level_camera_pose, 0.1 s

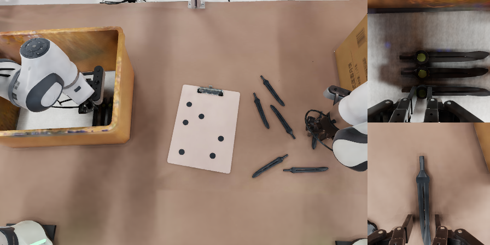R 413 839 238, 0 100 -1, 92 0 -39, 38. L -383 827 366, 0 100 0, 1 0 -100, 20. Camera 853, -5 94 33, 100 6 0
R603710310500600499592500461038 L404707342500600500501500400020

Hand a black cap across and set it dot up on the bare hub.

R603710309500600499592500461038 L404706341500600500501500400000
